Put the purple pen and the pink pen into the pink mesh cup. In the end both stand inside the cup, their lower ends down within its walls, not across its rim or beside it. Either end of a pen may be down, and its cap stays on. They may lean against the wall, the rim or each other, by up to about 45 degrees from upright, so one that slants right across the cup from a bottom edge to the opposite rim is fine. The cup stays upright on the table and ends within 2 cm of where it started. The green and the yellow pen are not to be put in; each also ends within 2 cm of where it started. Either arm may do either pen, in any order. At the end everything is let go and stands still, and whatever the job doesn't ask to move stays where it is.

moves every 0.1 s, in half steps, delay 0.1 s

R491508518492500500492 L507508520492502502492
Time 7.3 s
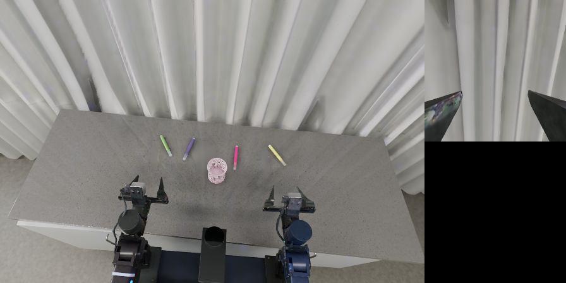C559 R570712332505510599400503504084 L448710339509508599401505509085

R482518537486502503492 L514518539486502503492
R479518555484504503487 L519516557484504505487
R479510563486506505491 L519506565488504507491
R477508567486506505495 L521508569486504507495
R475512567486504505492 L521512569486504507492
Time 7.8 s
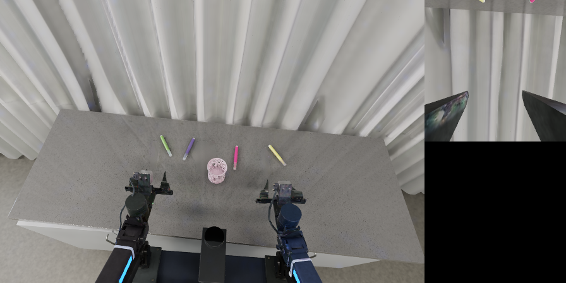C559 R565719342504527596400503503069 L452718349512525596401504511069

R473518565484504505492 L521518571484504507492
R473522563482504505495 L521522569484504507495
R473526563482506505491 L523524567484504507491
R473532563480506505492 L521528567482504507492
R475534561480504503495 L521530565480504507495
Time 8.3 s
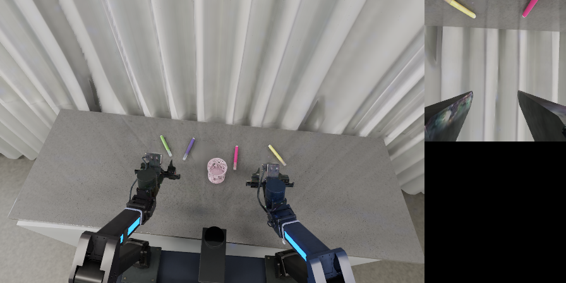C559 R558725357505542590400502505056 L457724365513541590401501514056

R475536561478504503491 L521536563478506507491
R475540559478504503491 L523542561478506507492
R475542557478504503495 L523544561478506507495
R475544555476504503491 L525544559478506507491
R475546555476504503492 L523546559476506507492
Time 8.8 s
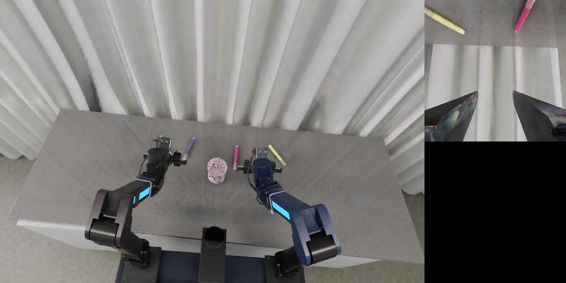C559 R551733372505557582400501506043 L461732380514555582401499517044

R474548553476504503495 L523548557476506507495
R474552551474502503500 L523552555474506507500
R472552551474502503500 L524554553474508507500
R474554549472502503500 L522554551474508507500
R474558547472502503500 L522558549472508507500
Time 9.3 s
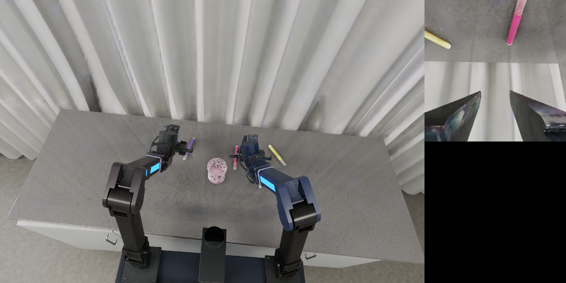C559 R544742386506570571400501507037 L466742395513569571402498520037

R476560545470504503500 L522560549470508507500
R476562543470504501500 L522562545470508507500
R478566541470504501500 L522566541470508507500
R478570539468502503500 L520568539468508507500
R479570533468502503500 L518568533468508507500
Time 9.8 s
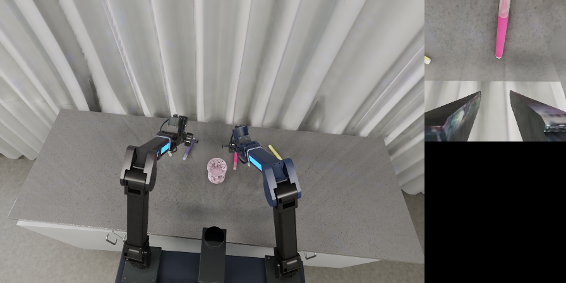C559 R538754399505583556400500509037 L471753409512582555403498525037

R485566525468504501500 L515566523468506507500
R493562516470504501500 L513562513470506507500
R498556508474504501500 L510556508474506507500
R500550504478504501500 L508548504478506505500
R502540504482504501500 L506540500482506503500
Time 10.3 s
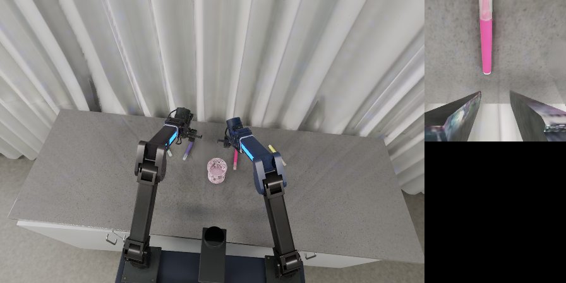C559 R533764406504592540400500509037 L474764417510592539404498528037

R502536500484502501500 L506536496484506503500
R504534496484502501500 L504534494486504503500
R506534496486504499500 L504532494488504503500
R506534496486504499500 L502532494488504503500
R506534496486504499500 L504530496488504503500
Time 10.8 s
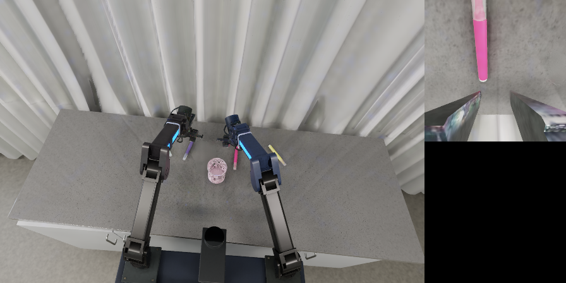C559 R532769408503595532401500510037 L474768418509594532405499530037

R506534494486502501500 L504532494486504503500
R508530492490502500500 L504528490488504503500
R508524492492502500500 L501524486490502502500
R508518494 L503518488494502500500
R508518492 L504516492
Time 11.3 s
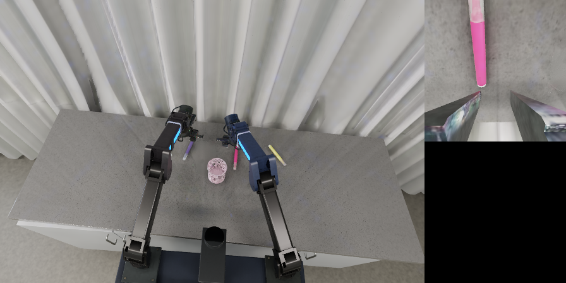C559 R532771409503596528401500510037 L474771419508596527405499531037

R508518492 L502516492
R508518492 L504514494
R506514494 L502512494
R504510496 L502510496
R502504498 L500504498
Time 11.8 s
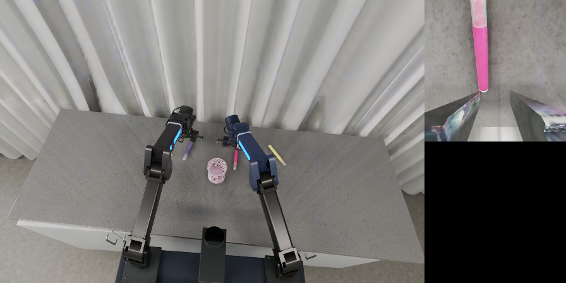C559 R533773408503597526401500511037 L475772418508596526405500531037

hold
hold
hold
R510502506 L510504506504500500500
R518506509502502500500 L522510509506500498500
R525518511 L525522513510500498500
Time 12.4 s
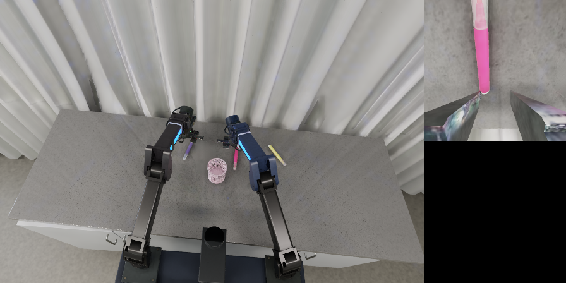C559 R534774408503597526401500512037 L476773418509596527405500532037

R520528509504504500500 L521532511512500497500
R512534503 L510534510508498498500
R504530502 L503522512508498498500
R500522504 L501514512506498498500
R500520502 L500518504
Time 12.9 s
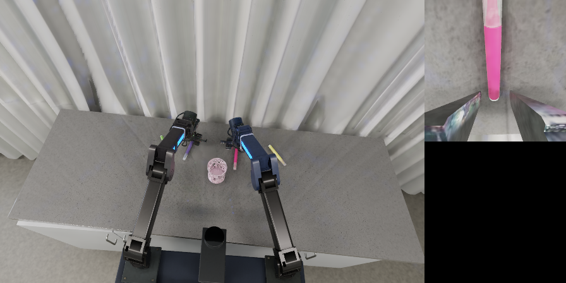C559 R537779409503596527401499514037 L479780420510594531406499533037

R500514500500500498484 L498512504500498500484
R500508500500500498484 L498508504500498500484
R500502502500500498470 L496506502500498500470
R500504500500500498478 L494506498500498502478
R500502500500500498486 L494506498500498502487
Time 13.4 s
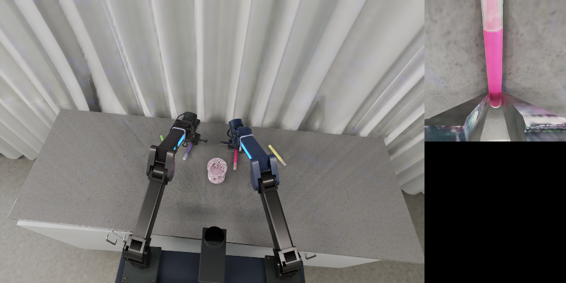C559 R537781409503596527401499514014 L480781420512594532406501533014

R500502500500500498486 L494506498500498502487
R500502500500498498486 L494506498500498502487
R500484498 L494500498
R500464498502498500490 L494492498
R494438498506494502490 L496488498
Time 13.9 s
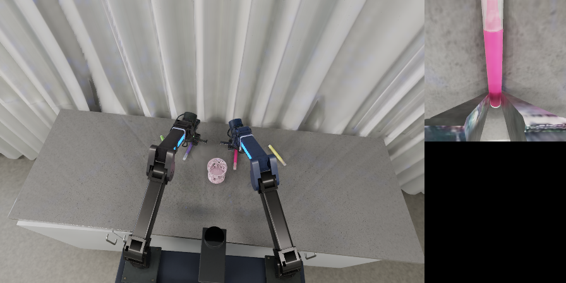C559 R537781409503596527401500514014 L480781420512594532406500533014

R488416505512490503490 L496484498
R488438507512492503490 L496486498
R482444503514490505490 L500482500504500498490
R476438495514486507490 L502476502506500496490
R468418499520482509490 L504472506506502496490
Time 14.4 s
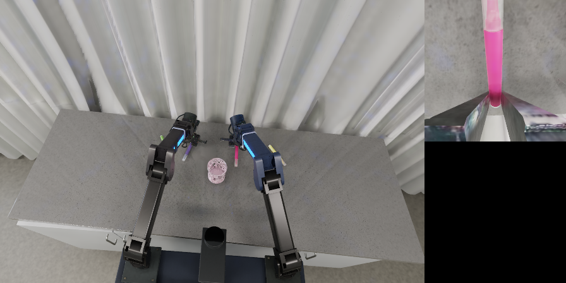C559 R536768408501594533400498509014 L479781418511594531406500533014

R460410504527480511490 L506468510508502496490
R458416500529478511490 L508468508508504496490
R462434498522480509490 L508470508508504496490
R460432496527480511490 L508470508508504494490
R456428492529478513490 L510468506508504494490
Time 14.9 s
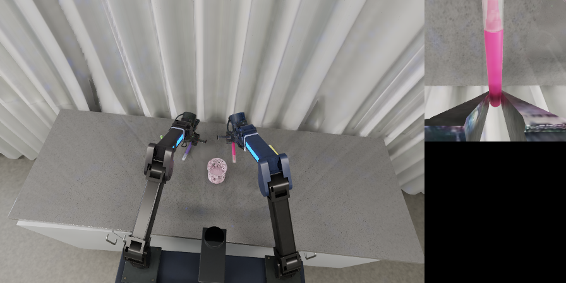C559 R529751407489587548401490495014 L480778418513593533406500534014

R462442496525482511490 L508472508508502496490
R458442496527480511490 L508470508510504496490
R455444486529476511490 L510470506510504494490
R447436480535472512490 L512466505510506494490
R445432483539470516490 L512464507510506494490
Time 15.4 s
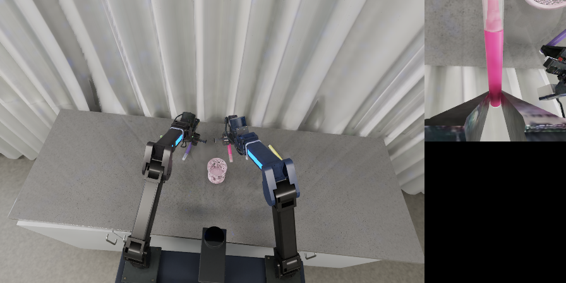C559 R521741403475576560403485478014 L480775418516592536407502536014

R447438480539472516490 L512464505510504494490
R449444476539472514490 L512466505510504494490
R451446474539472514490 L514466505510506494490
R453448472539470514490 L514466505510506494490
R457454470539470516490 L514466503510506494490
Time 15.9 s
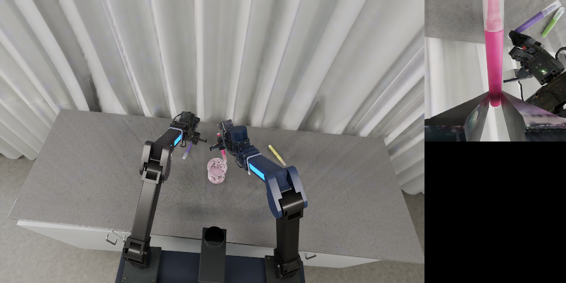C559 R511732396455556570412484456014 L482771417519590539408503538014

R458458468541472516490 L514466503510506494490
R462462466539472514490 L514466503510506494490
R467462470537474512490 L514468503510504494490
R475464477529480511490 L512472505508504494490
R479472479524482509490 L512474505508504496490
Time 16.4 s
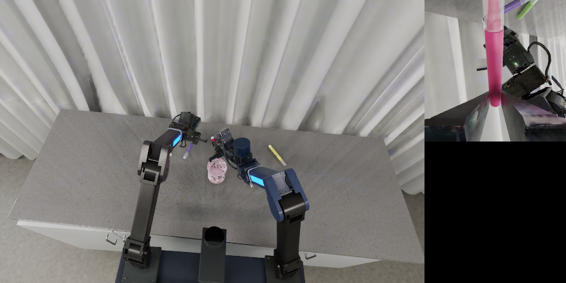C559 R505727389438534570423488438014 L483767416523588542409504541014

R483482479520484507490 L510474506508504496490
R485486479518486507490 L510474506508504496490
R487486481518486505490 L510474506508504496490
R489484486514490505490 L510478506506502496490
R489488486514490505490 L510478506506502496490
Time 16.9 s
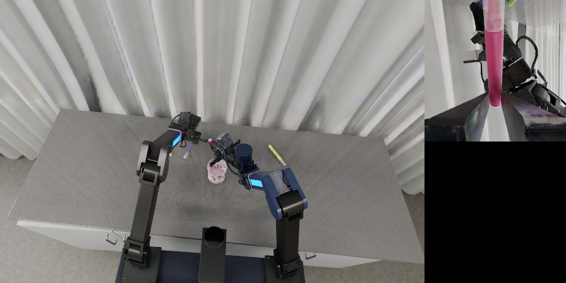C559 R502726386430522568429492430014 L484766416525587543409505542014

R489490484514488505490 L510476504506504496490
R491490482512488503490 L510476504506504496490
R493488488510492502490 L508478506506502496490
R498488494508496502490 L506482508
R498492498 L506482508
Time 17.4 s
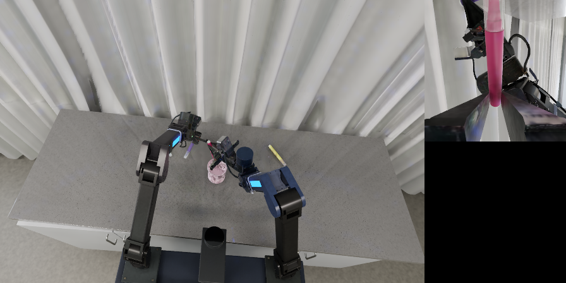C559 R501725383426516565433495426014 L484765416526586544410505543014

R498494496 L506482506
R498492496 L506482506
R498492496 L506486506
R498492498 L504494504
R500494498
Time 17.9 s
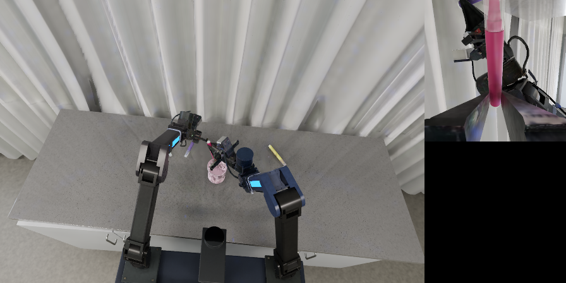C559 R501725383426515565434496425014 L485763416527585545410506543014

R500494500
hold
hold
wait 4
R500518500
R502534498
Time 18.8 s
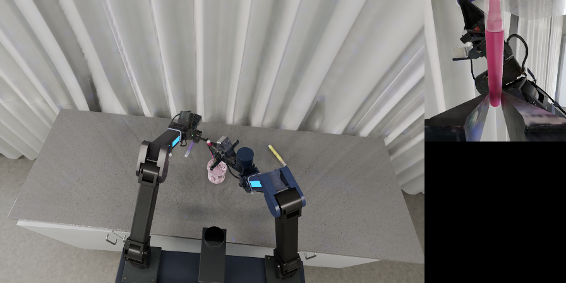C559 R501724383425514565434497425014 L485763417527585545410506543014

R506558496
R510572494
R516578491
R520576491
R520562493
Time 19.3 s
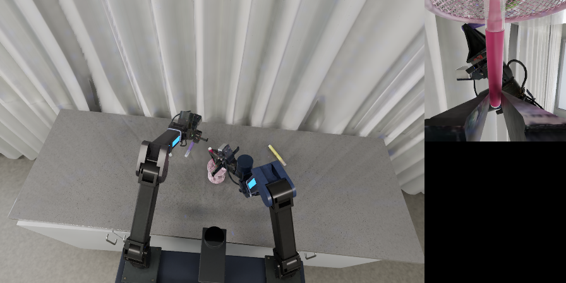C559 R503739382425515565434496425014 L485763417527585545410506543014

R518550495
R512536495
R510530496
R508520496
R506516498
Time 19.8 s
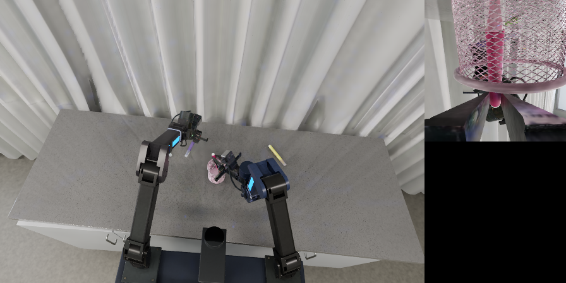C559 R506748381425514565434496425014 L485763417527585545410506543014

R504512498 L506488496504502498490
R502512496 L512476491508506496490
R502508496500500500520 L523456485514510489490
R502506496498500498520 L529444481519514487490
R502506498498500498517 L537438474523516485490
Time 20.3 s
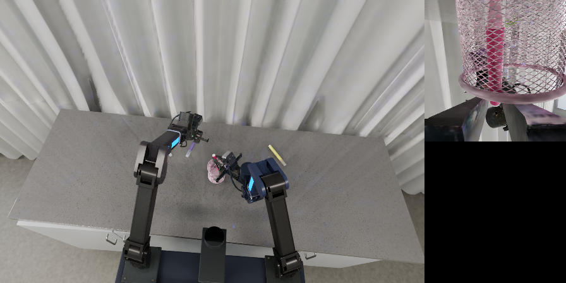C559 R507749381425514565434497425024 L488758414532581549412507547014

R502508496 L541436470523516483490
R502508496 L537448474519514485490
R508504492 L537448474521514485490
R513498487 L539448468523516485490
R515494487 L537452470521514487490
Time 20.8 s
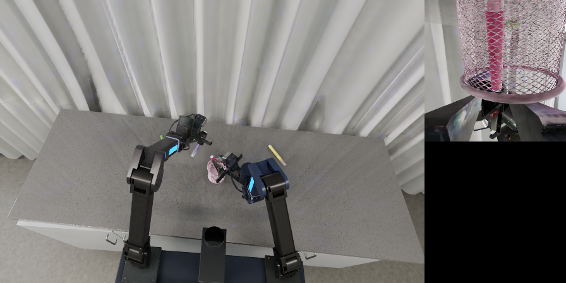C559 R508751380425515565434496425033 L496745407547568556418510557014

R521484483502500502507 L541450468521514485490
R529480477502500500507 L542452462523514485490
R529480479 L538458464519514485490
R537474474502500500515 L540456464521514483490
R546470464502498500515 L540456458523514483490
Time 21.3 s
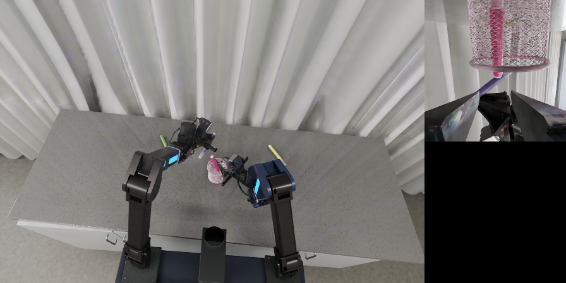C559 R514748375426515565434496425043 L506735399561552560427509567014

R543470470502498500509 L536462464521512485490
R541466470502498500516 L538464464521512485490
R544464464502500500515 L536468460521512483490
R546464466500500500508 L536470458519512485490
R537468472500498500515 L532470464519512485490
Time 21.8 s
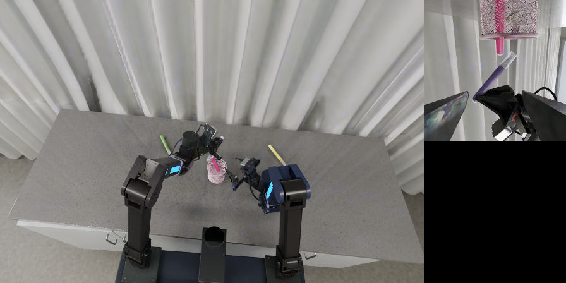C559 R525740368426515566433497425069 L515728390573535559435506576014

R529474477500498500515 L523476471517508487490
R523480479498498500509 L519482473514508489490
R519484483 L515488477512506491490
R515486487 L511492481508504494490
R512490489 L509496486506504496490
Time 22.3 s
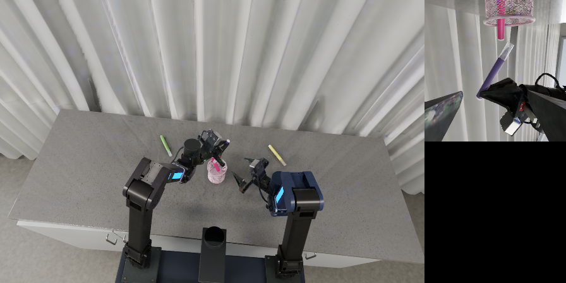C559 R532733363425514565434497425083 L520723384579521557441503581014

R510490490 L507500488504504496490
R508490490 L505502488504502496490
R510490492 L505504486504502496490
R510492492 L505502488504502496490
R506494494 L504502492
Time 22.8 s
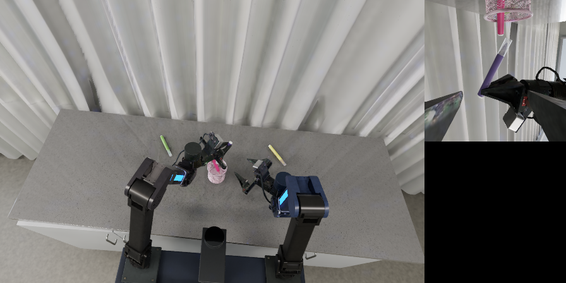C559 R534731361425514565434497425083 L523722381581516556443501582014

R502498496 L500504494
L498506496
L498508498
L498506498
L498506498
L498506498
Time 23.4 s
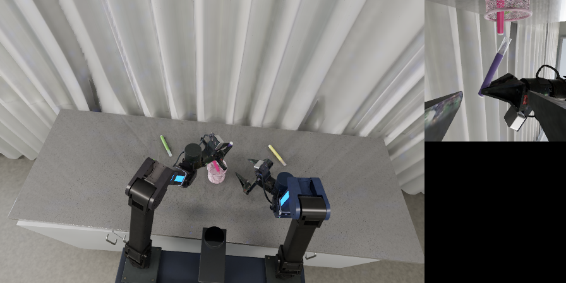C559 R535730361425514565434496425083 L523722380582515556444501583014

hold
hold
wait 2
L498520500
L498540498
L494562494502502500490
